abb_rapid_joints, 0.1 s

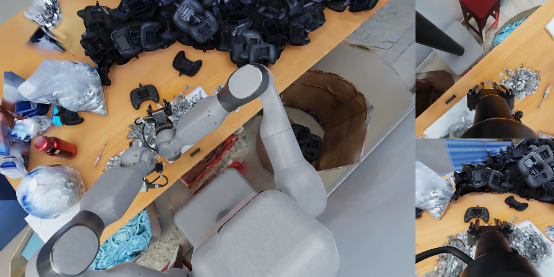R joints 39 71 -94 101 141 28 73, 601 -94 782, 72 -26 -64, -33 -94 0, 54. L joints 112 73 -65 -110 32 -41 17, 387 89 761, 0 0 -100, 66 75 0, 28. Camera 173 -7 1906, 15 -13 -98, -65 -76 0
T_ROB_R: MoveAbsJ [38.6,70.9,-94.3,100.5,140.6,27.9,73.1], vmax, fine, tool0;
T_ROB_R: g_MoveTo 53.6;
T_ROB_L: MoveAbsJ [111.9,73.5,-64.5,-109.9,32.3,-40.8,16.5], vmax, fine, tool0;
T_ROB_L: g_MoveTo 28.1;

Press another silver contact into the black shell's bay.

T_ROB_R: g_MoveTo 54.5;
T_ROB_L: MoveAbsJ [113.0,73.7,-64.3,-109.3,33.0,-40.3,16.5], vmax, fine, tool0;
T_ROB_L: g_MoveTo 27.7;
